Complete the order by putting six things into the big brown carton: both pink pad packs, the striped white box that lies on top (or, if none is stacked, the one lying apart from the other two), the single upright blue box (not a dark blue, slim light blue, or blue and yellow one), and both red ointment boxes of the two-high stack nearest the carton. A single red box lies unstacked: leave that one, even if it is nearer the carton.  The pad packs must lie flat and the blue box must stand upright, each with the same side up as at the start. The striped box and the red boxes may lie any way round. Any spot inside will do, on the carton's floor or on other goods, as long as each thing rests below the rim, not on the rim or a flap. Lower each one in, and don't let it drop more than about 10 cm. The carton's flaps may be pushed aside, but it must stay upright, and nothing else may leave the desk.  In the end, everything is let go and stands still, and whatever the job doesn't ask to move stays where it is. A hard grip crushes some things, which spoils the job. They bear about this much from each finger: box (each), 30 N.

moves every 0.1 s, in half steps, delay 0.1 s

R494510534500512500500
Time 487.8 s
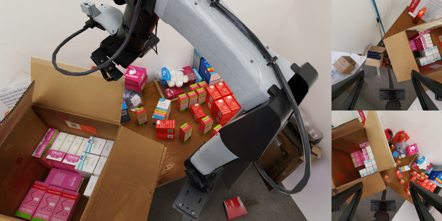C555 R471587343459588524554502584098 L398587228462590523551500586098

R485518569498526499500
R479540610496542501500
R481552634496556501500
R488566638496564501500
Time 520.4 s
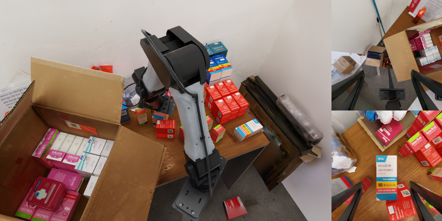C555 R491682384514590541596499471098 L398587227462590523551500586098

hold
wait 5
R504520501501500498495
R504538506501500498495
R508556507499500497492
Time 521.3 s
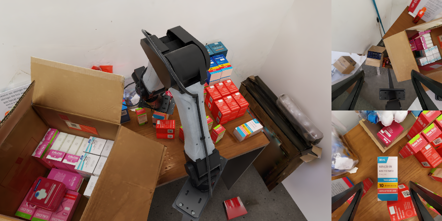C555 R490681385512589544596501471094 L398587227462590523551500586098

R516576497494500494492
R519570494492500493492
R517558495492500493492
R514542497493498495492
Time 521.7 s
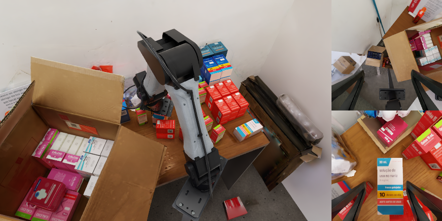C555 R491689386512589544595502470081 L398587227462590523551500586098

R511532500495498496492
R508524501495498496492
R508524496495498496495
R506524496495498496500
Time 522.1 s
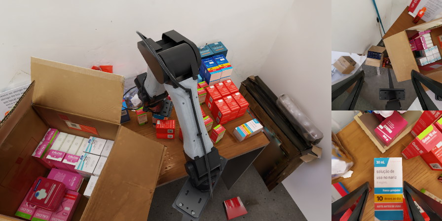C555 R491690386513589544595501470070 L398587227462590523551500586098

R506524496495498496500
R505518498495498496500
R501508504
R497500508
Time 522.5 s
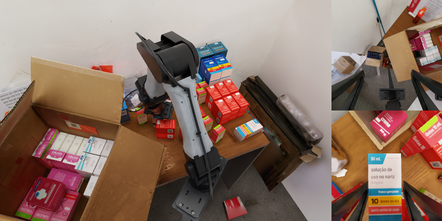C555 R492693385514590542596499471070 L398587227462590523551500586098

R498498506
hold
hold
R500502500500500500495
R501502498500500500495
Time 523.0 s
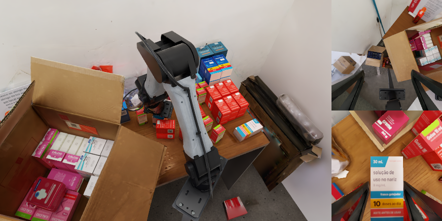C555 R492693386514589543596499471069 L398587227462590523551500586098

R501502498500500500493
R501500498500500500493
R501500498500500500493
R501500498500500500493
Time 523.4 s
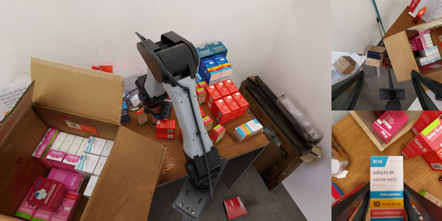C555 R492693386514590542596499471059 L398587227462590523551500586098

R501500498500500500493
R501500498500500500493
R501500498500500500493
R501500498500500500493
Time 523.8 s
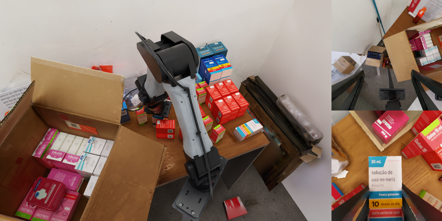C555 R492693386514590542596499471050 L398587227462590523551500586098

R501500498500500500495
R501500498500500500495
R501500498500500500506
hold
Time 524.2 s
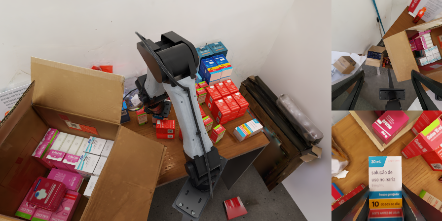C555 R492693386514589542596499471050 L398587227462590523551500586098

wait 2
R493488502502500501500
R487476506503498503500
R475440510505498504500
R465402515505498504500
R449354530511498506500
R432324547517498511500
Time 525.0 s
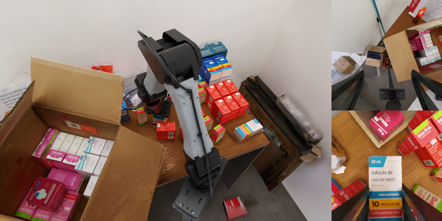C555 R492685383517592537596494472050 L398587227462590523551500586098

R449314530519496511500
R473320503519492511500
R521358459514484507500
R553392430512476507500
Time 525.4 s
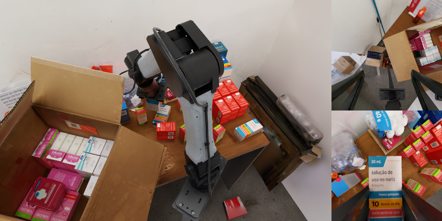C555 R488662384512590542597498475050 L398587227462590523551500586098

R577428394506468502500
R585446382500464500500
R577446383500460500500
R569446387502458501500
